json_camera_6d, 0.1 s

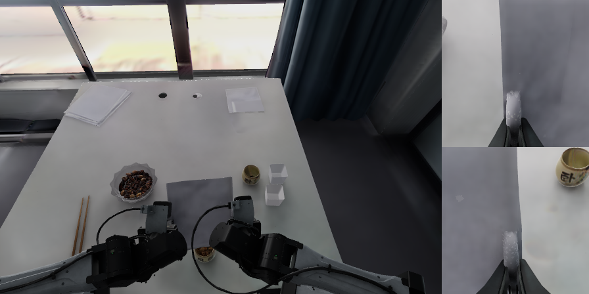R 38 211 677, -18 -18 97, 98 -6 17, 8. L -148 221 670, 12 -19 97, 99 -1 -12, 8. Camera 857, 0 -63 -78
{"right": {"position": [0.038, 0.211, 0.677], "rotation": [-0.026, -0.982, -0.185, 0.983, -0.059, 0.173], "gripper": 0.008}, "left": {"position": [-0.148, 0.221, 0.670], "rotation": [-0.033, -0.981, -0.189, 0.993, -0.010, -0.120], "gripper": 0.008}}

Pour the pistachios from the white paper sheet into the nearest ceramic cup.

{"right": {"position": [0.025, 0.184, 0.690], "rotation": [-0.063, -0.998, 0.003, 0.978, -0.061, 0.201], "gripper": 0.000}, "left": {"position": [-0.145, 0.195, 0.684], "rotation": [-0.047, -0.999, 0.008, 0.992, -0.047, -0.120], "gripper": 0.000}}
